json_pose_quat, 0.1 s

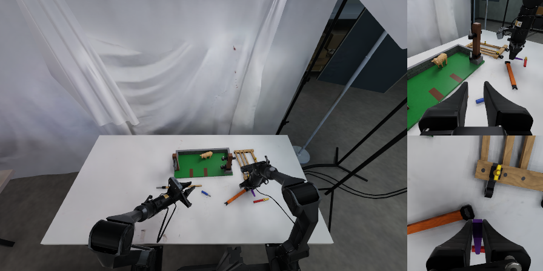R 321 -224 39, 1 1 -100, 27 -96 0, 13. L 281 110 161, 59 -73 -33, -78 -63 0, 23. Camera -99 50 967, 66 -1 -75, -2 -100 -1
{"right": {"position": [0.321, -0.224, 0.039], "rotation": [0.002, -0.991, -0.135, -0.005], "gripper": 0.013}, "left": {"position": [0.281, 0.110, 0.161], "rotation": [0.249, 0.735, -0.353, 0.522], "gripper": 0.023}}

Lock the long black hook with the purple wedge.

{"right": {"position": [0.317, -0.198, 0.049], "rotation": [0.001, -0.970, -0.242, -0.003], "gripper": 0.000}, "left": {"position": [0.281, 0.109, 0.161], "rotation": [0.250, 0.735, -0.354, 0.522], "gripper": 0.022}}
